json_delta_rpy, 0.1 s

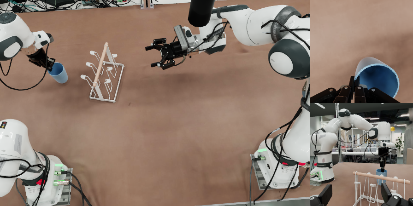R 427 26 252, -21 98 -2, 98 21 0, 88. L 489 527 119, -2 -5 -100, -24 -97 5, 5. Camera -184 28 1153, 39 -2 -92, -7 -100 -1

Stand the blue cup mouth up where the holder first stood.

{"left": {"position": {"x": 0.0, "y": -0.5, "z": -2.3}, "grip": 0.00}}
